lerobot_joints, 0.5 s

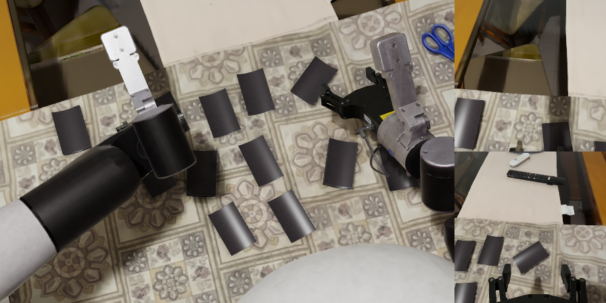R joints -7 19 1 -125 29 60 -10, 466 -222 136, 81 13 -58, 15 -99 -2, 69. L joints -70 26 92 -86 -128 6 70, 517 103 51, 50 10 -86, 21 -98 0, 60. Camera 110 61 1080, 30 -7 -95, -23 -97 0
{"right_j1.pos": -6.7, "right_j2.pos": 19.2, "right_j3.pos": 1.4, "right_j4.pos": -124.5, "right_j5.pos": 28.6, "right_j6.pos": 60.2, "right_j7.pos": -9.6, "right_grip.pos": 100, "left_j1.pos": -69.6, "left_j2.pos": 25.7, "left_j3.pos": 92.4, "left_j4.pos": -86.4, "left_j5.pos": -128.2, "left_j6.pos": 6.1, "left_j7.pos": 69.8, "left_grip.pos": 86}

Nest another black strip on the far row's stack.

{"right_j1.pos": -6.7, "right_j2.pos": 19.2, "right_j3.pos": 1.4, "right_j4.pos": -124.5, "right_j5.pos": 28.6, "right_j6.pos": 60.2, "right_j7.pos": -9.6, "right_grip.pos": 100, "left_j1.pos": -70.8, "left_j2.pos": 20.7, "left_j3.pos": 95.0, "left_j4.pos": -84.0, "left_j5.pos": -130.3, "left_j6.pos": 2.0, "left_j7.pos": 70.9, "left_grip.pos": 87}
